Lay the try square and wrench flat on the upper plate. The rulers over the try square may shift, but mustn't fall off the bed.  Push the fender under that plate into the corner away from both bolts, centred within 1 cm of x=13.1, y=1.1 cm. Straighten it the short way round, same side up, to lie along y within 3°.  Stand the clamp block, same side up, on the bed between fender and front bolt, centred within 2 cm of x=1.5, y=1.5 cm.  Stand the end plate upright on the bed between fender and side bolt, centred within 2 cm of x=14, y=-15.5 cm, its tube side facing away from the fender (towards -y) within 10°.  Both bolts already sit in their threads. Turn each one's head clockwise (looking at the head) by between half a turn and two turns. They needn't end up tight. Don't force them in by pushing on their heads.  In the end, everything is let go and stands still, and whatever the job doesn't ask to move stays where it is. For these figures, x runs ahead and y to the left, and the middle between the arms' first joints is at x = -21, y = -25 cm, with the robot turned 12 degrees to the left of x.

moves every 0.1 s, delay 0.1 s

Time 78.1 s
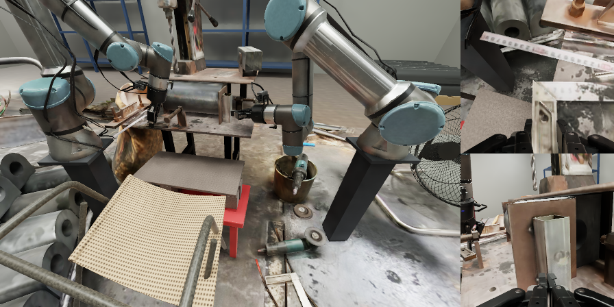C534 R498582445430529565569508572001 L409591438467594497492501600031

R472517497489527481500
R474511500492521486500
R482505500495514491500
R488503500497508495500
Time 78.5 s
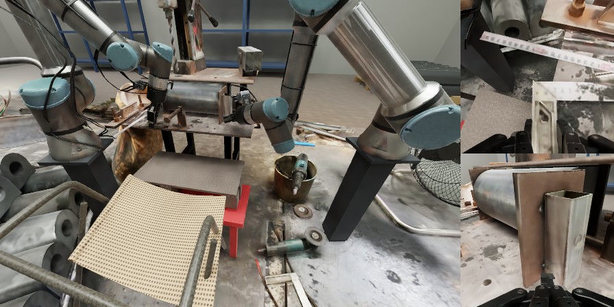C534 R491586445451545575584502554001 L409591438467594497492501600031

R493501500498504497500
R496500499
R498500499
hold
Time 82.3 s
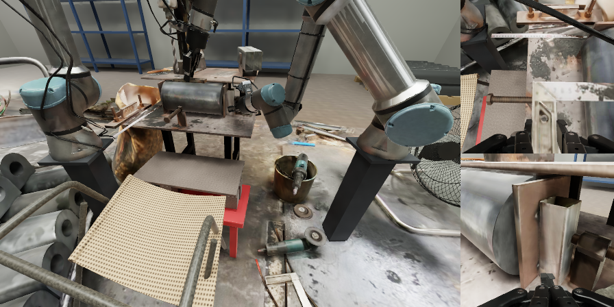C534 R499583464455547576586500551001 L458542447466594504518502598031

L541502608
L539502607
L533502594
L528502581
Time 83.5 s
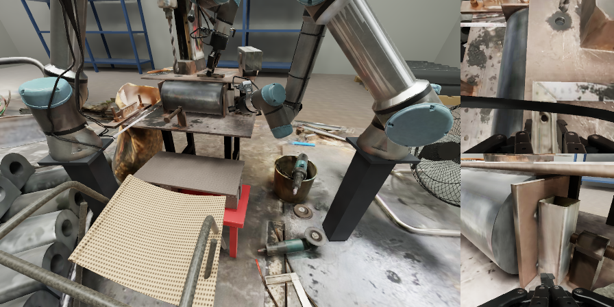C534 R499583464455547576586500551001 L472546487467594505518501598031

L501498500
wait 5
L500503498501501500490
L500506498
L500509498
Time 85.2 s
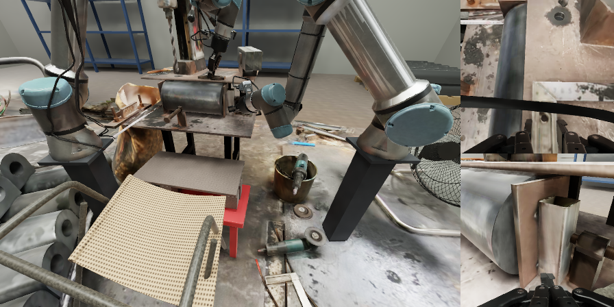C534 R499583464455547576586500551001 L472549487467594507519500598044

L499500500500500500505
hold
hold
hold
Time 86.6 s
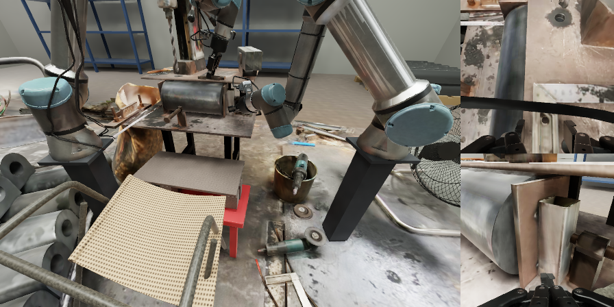C534 R499583464455547576586500551001 L472548486466594507519500598049

R501495498498501499540 L507472477513502494500
R503491497496502498540 L509475463521504491500
R506478494490504496540 L512482442531506487500
R509467491484506495540 L514486426540508484500
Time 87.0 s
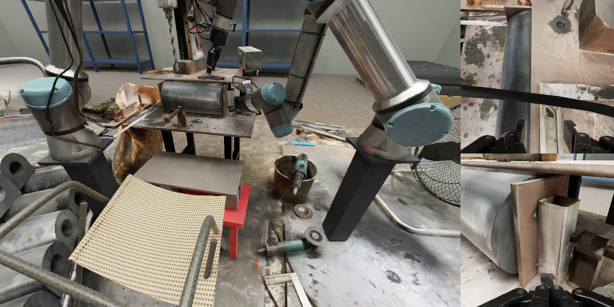C534 R499582464456550575586500550010 L474541480471594519521487597049

R512455488478508493540 L511492413542508483500
R515447486473510492540 L507497405542508482500
R518440484470511491540 L498505404536507484500
R520435483468512490540 L491511405530506486500
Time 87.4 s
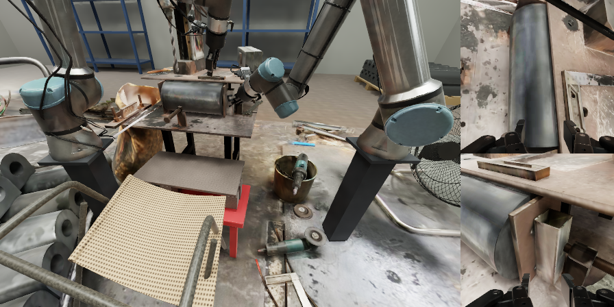C534 R502572461465566567590503544046 L477539459485584552523452584049

R521430483467513490540 L481519407522505490500
R523426483466513490530 L473525407516504492500
R524419487467513490515 L465531412514503494500
R526412491467513490508 L460535416514503494500
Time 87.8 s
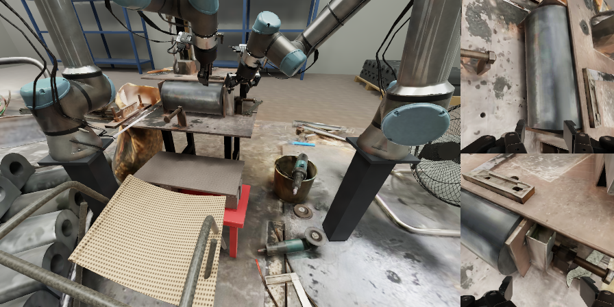C534 R506556458478584549594506533084 L473544436493574567522436573049

R525409502473511492505 L453539425518504493500
R525407512479509493500 L448542432523505491500
R523410530488505496500 L441545442531506487500
R521413545495502499500 L436546449537508484500
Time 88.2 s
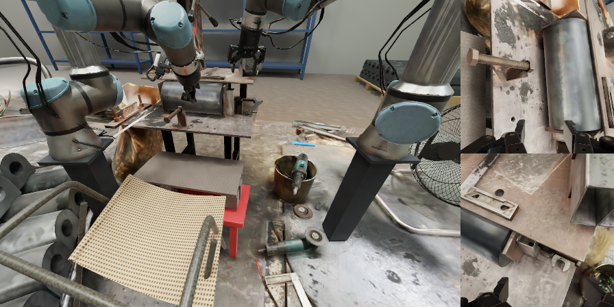C534 R512535459488594531597504524088 L461554417499563578520424562049

R519425562498501500500 L432547459543509482500
R517436574498501500500 L430546466548510480500
R516452586494503498500 L437540475545510481500
R515467594489504497500 L444534483542510482500
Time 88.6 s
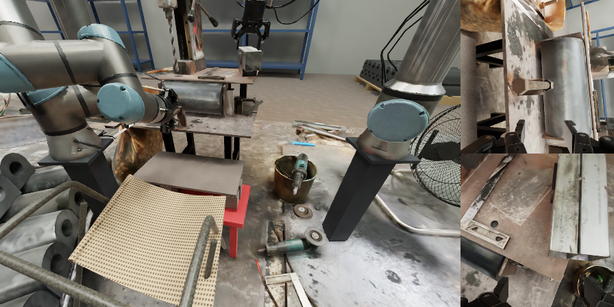C534 R515518475489595529597505523088 L445566406510531595512405530049

R514481600483506495500 L459524498532508486500
R513492604479508494500 L473516511524506489500
R512498598479508494500 L485509519515504493500
R511502590479508494500 L494505523509503496500
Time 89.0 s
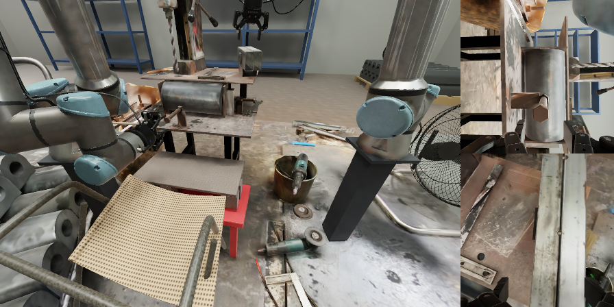C534 R518513499495599515599503517088 L436572406518504598502400504049

R509503570483506495500 L498503519505502498500
R507503553487505496500 L501501513503501499500
R505503534492503498500 L501501508
R503502520495502499500 L501500504
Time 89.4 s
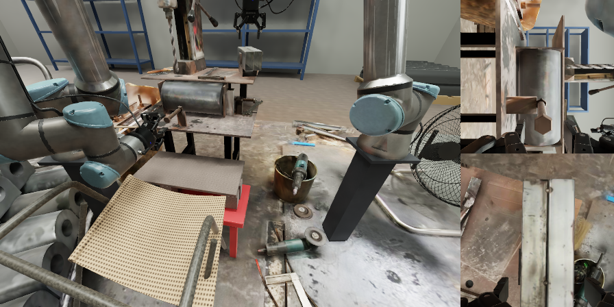C534 R519514514499600503599500512088 L435573409520500598500400500049

R502501511 L500500503
R501500505
R501500503
hold
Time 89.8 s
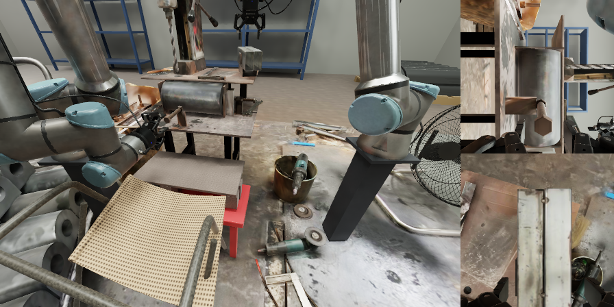C534 R520514518500600500599500511088 L435573410520499598500400499049

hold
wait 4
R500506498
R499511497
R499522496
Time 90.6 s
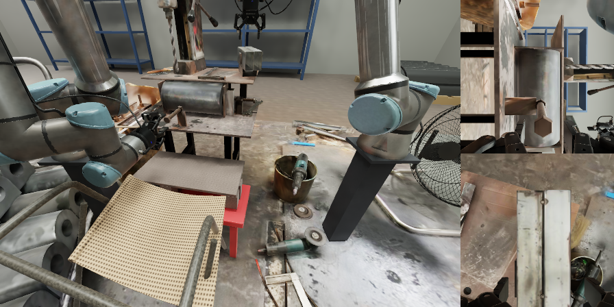C534 R520515518500600500599500511088 L435573410520499598500400499049

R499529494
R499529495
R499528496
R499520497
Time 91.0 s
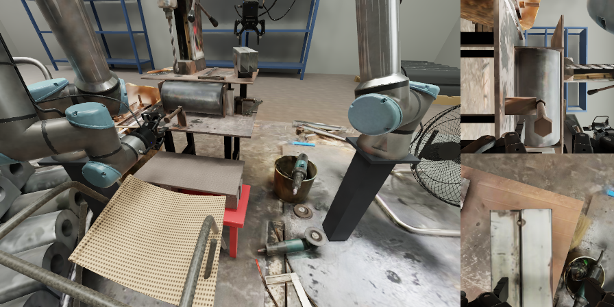C534 R520522517500600499599500511088 L435573410520499598500400499049

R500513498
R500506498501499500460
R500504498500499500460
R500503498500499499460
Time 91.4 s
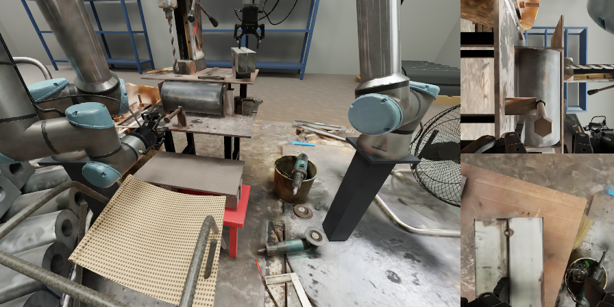C534 R520524517500600500599500511088 L435573410520499598500400499049

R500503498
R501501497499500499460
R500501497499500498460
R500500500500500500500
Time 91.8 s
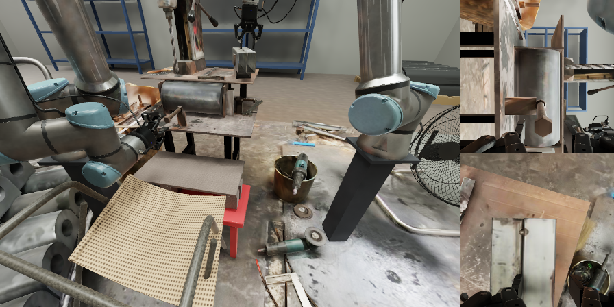C534 R518522517498600502599502512048 L435573410520499598500400499049

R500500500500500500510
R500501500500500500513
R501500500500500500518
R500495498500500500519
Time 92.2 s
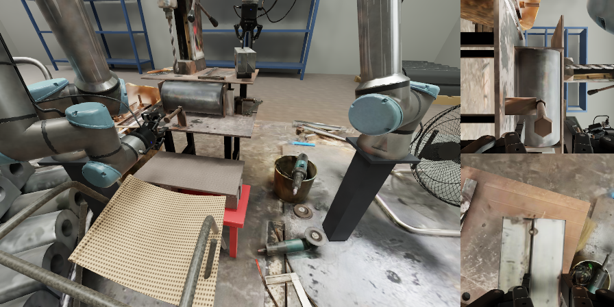C534 R518522517498600502599502512044 L435573410520499598500400499049

R500494498500500500514
R500494498
R499494499
R500495499
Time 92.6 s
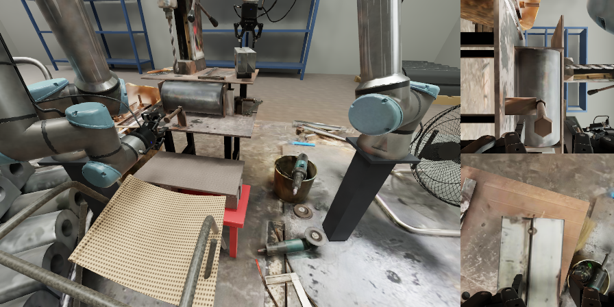C534 R518521517498600501599502512058 L435573410520499598500400499049

R499496499
R500497499
R500498499
hold
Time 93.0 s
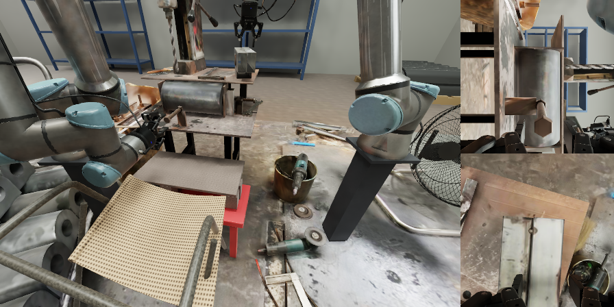C534 R518520517498600502599502512058 L435573410520499598500400499049

hold
hold
hold
hold
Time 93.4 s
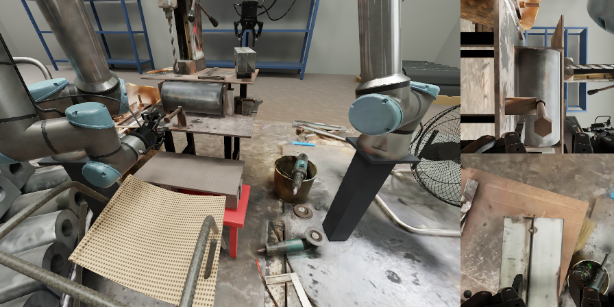C534 R518520517497600502599502512058 L435573410520499598500400499049

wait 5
R498498495500501499530
R496496490499501499530
R491491477499503498530
R486485466498505498530
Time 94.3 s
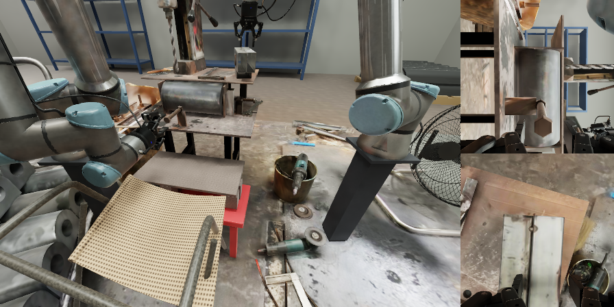C534 R517520515498600501599502511067 L435573410520499598500400499049

R485488465498505498521
R487494468499504498506
R491507477499503499500
R494519485
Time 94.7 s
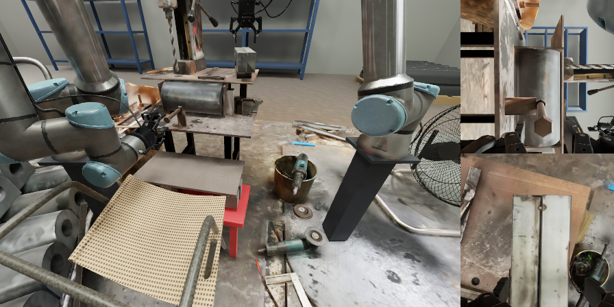C534 R514518507500600500600500507088 L435573410520499598500400499049

R497524492
R498525496
R499519498
R499512499
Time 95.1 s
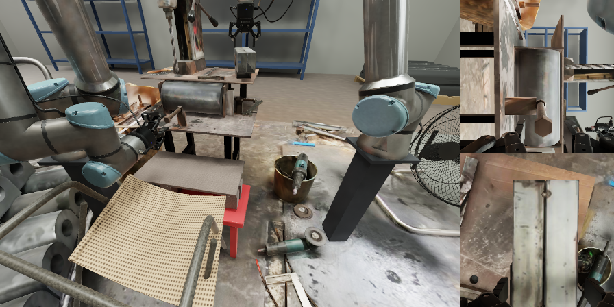C534 R513524506500600500600500506088 L435573410520499598500400499049

R500506499500500500460
R500503499500500500460
R500501499500500500460
hold
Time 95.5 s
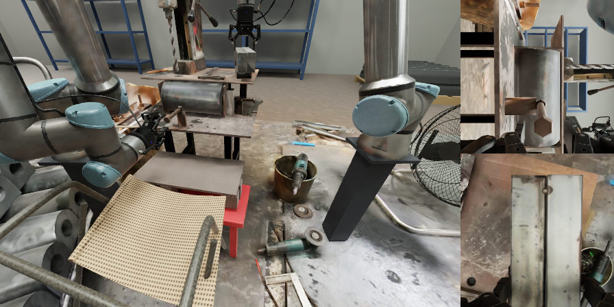C534 R513525505500600500600500506079 L435573410520499598500400499049

R500500499500500500460
R500500499500500500460
R500500499500500500460
hold
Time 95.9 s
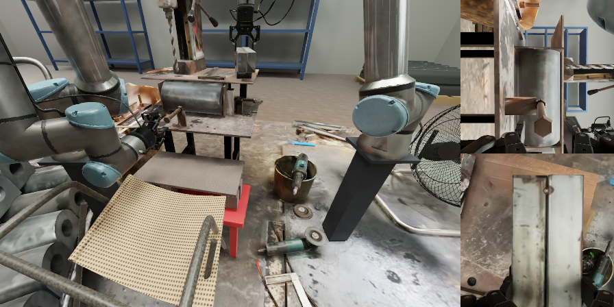C534 R513525505500600500600500506078 L435573410520499598500400499049

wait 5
R500496499
R500491499
R499486498
R497481498500498500490
R489478494501495500490
R482478488501491500490
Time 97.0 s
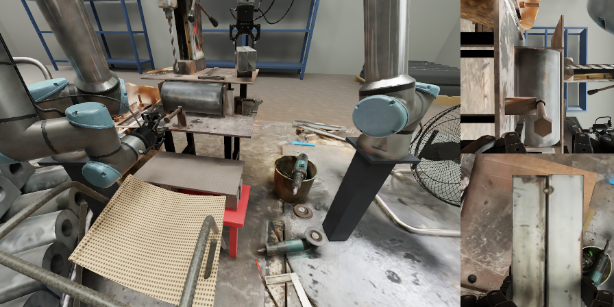C534 R513523504501600499600499507078 L435573410520499598500400499049

R469478477501484500490
R459479468501478500490
R446478458500471501490
R436477450500466501490
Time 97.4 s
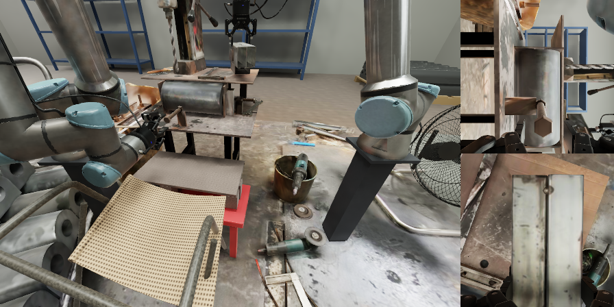C534 R506518498501600499598499521078 L435573410520499598500400499049

R429478444500463501490
R425480440500461501490
R423486438500460501490
R422491437501460501490
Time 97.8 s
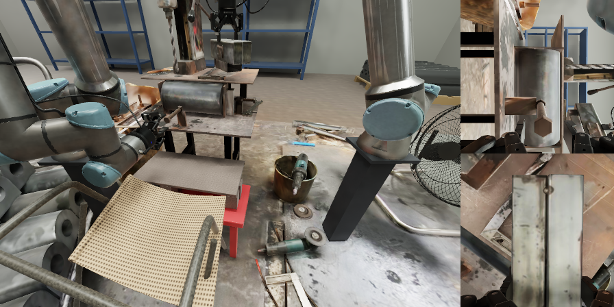C534 R489514484501600499587500550078 L435573410520499598500400499049

R422500436501460501490
R422507436501461501490
R423517439500462500490
R423525443500463500490
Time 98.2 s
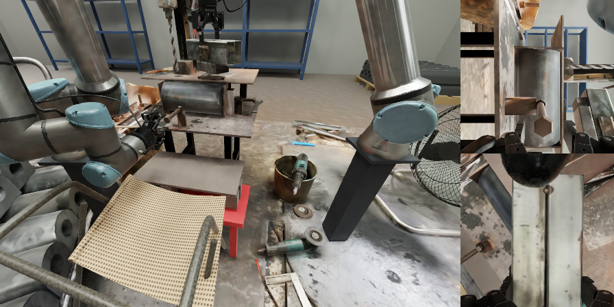C534 R471515469501600500566500576078 L435573410520499598500400499049

R427534453500465500490
R430542462500466501490
R436551476500469501490
R441558487500472501490
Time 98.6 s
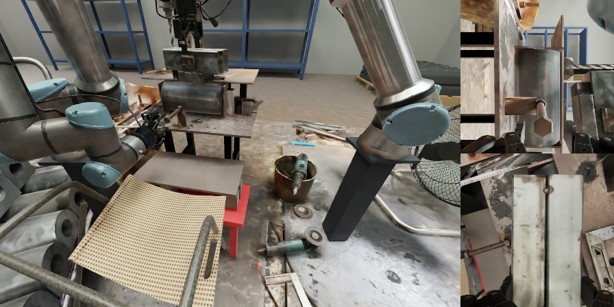C534 R454524457502600499541500591078 L435573410520499598500400499049

R453560494500477501490
R463561498501482501490
R475559500501488501490
R484556501501493501490
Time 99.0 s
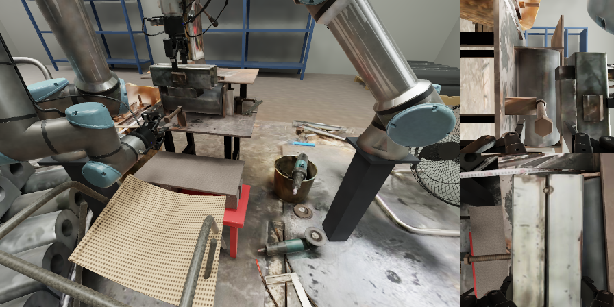C534 R444539456501600499523500597078 L435573410520499598500400499049

R492547501500496501490
R495537501
R497524500
R498514500
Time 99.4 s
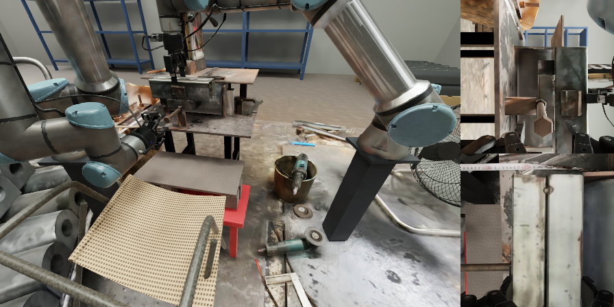C534 R442550455501600499520500598078 L435573410520499598500400499049

R498506501
R498502501
hold
R499499501
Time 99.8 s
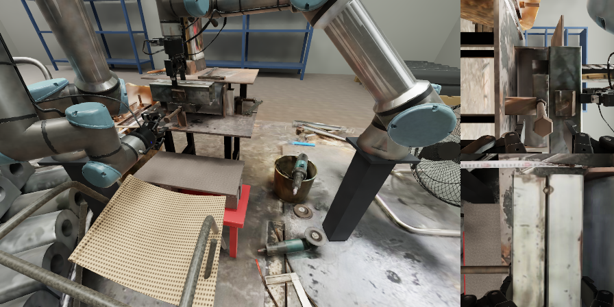C534 R442552455501600499520501598078 L435573410520499598500400499049

R499499501
hold
hold
hold
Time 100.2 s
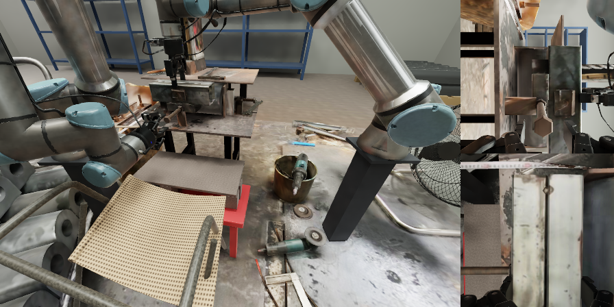C534 R441552456500600499520501598078 L435573410520499598500400499049

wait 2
R500503501
R500509501
R500514501
R501519501
R501522501
R501523501
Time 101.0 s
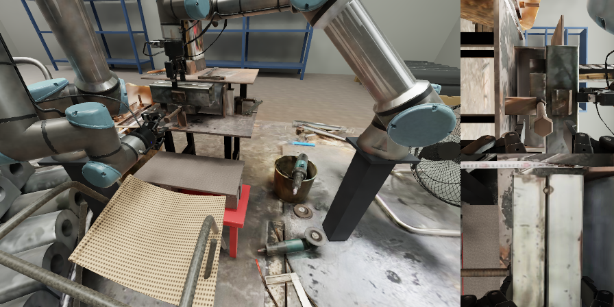C534 R441555456500600500520500598078 L435573410520499598500400499049

R500525500
R500526500
R500527500
R500527500
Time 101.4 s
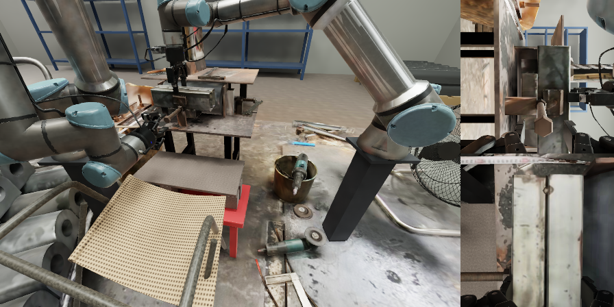C534 R442561456500600500520500598078 L435573410520499598500400499049

R500524500
R501521500
R501516500
R501511499
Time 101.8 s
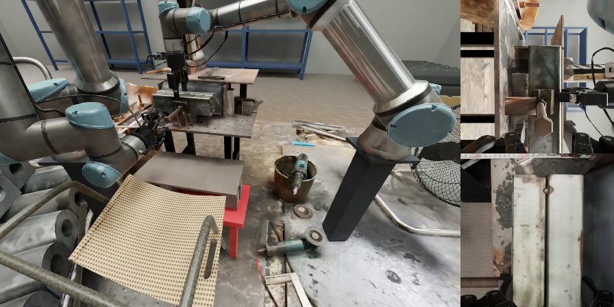C534 R442566456500600500520500598078 L435573410520499598500400499049

R500507499
R500505499
R500504499
R500503499
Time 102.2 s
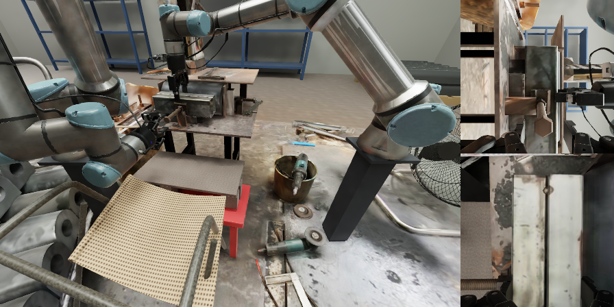C534 R442567456500600500520500598078 L435573410520499598500400499049

R500502499
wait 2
R500502499500500499514 L502501505500500501500
R500502498500500499510 L503501510500500502500
R500502498500500499510 L504501515
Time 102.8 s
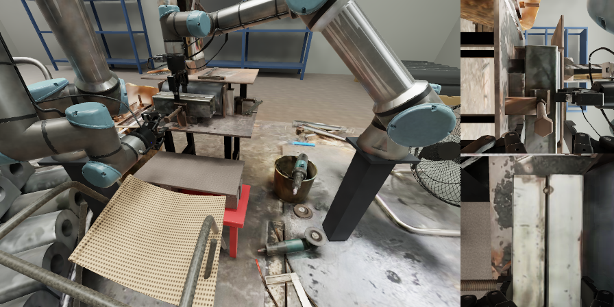C534 R441567456500600500520500598078 L436573411520499598500400499049

R500501499500500500510 L504501519
R500495499500500500510 L503500516500500501487
R501487500 L502500511500500501487
R505475500500499500469 L501500507500500501477
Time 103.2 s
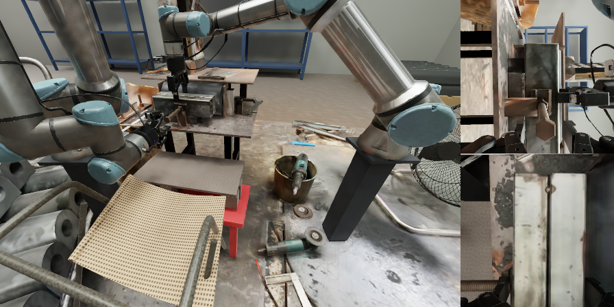C534 R441567456501600500520500598088 L436573414520500598502400499049

R508463500501497501469 L500500504500500501477
R525461498501489502469 L500500503502500508483
R541463497502482504490 L500499502504500515490
R565471494503472505478 L500499502507500529495
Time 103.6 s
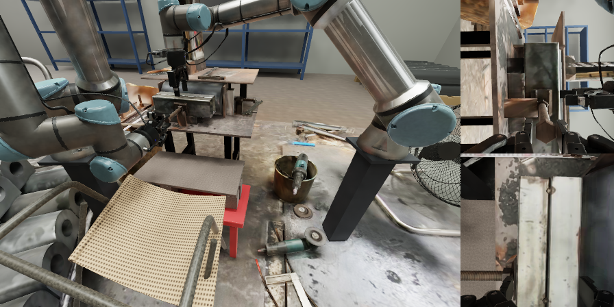C534 R445560455500600500515500599064 L437573415520500598505400499027

R500500500500500500500 L500500500500500500500
R500500500500500500507 L500500500500500500500
R487504501499506499507 L500500500498500494500
R489504501499505499507 L500500500499500494500
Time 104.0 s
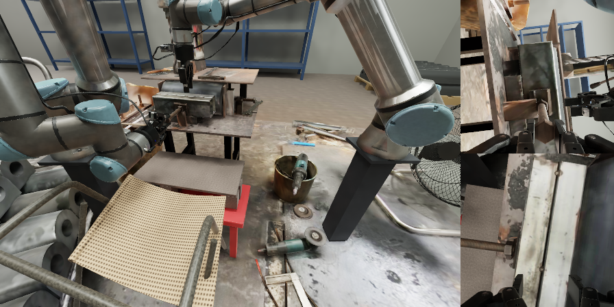C534 R450558455499600501508500600057 L437573415520500598510401498026

R494502500500503499507 L500500500499500497500
R497500500
hold
hold
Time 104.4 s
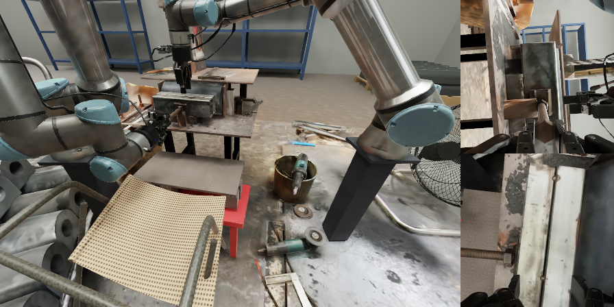C534 R448559455499600500510500599064 L437573415520500598507400498026

hold
hold
hold
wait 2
L500500500500500500519
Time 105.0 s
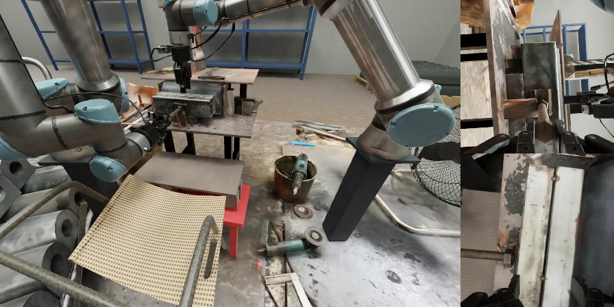C534 R448558455499600501510499599064 L437573415520500598507400499026

L500500500500500500519
L500500500500500500519
L500500500500500500519
L500500500500500500512
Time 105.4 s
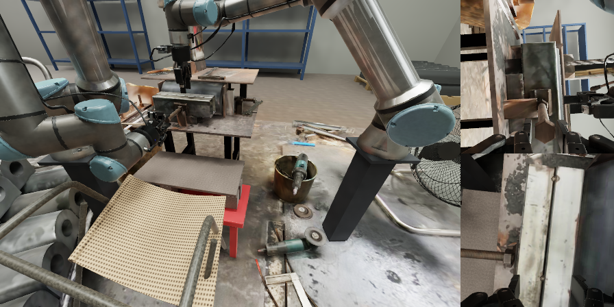C534 R448558455499600501510499599064 L437573415520500598507400499045

hold
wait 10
R503498500500498501493 L500500500501500502500
R507496500500497501493 L500500501501499504500
R511493500501495502493 L500500501501499504490
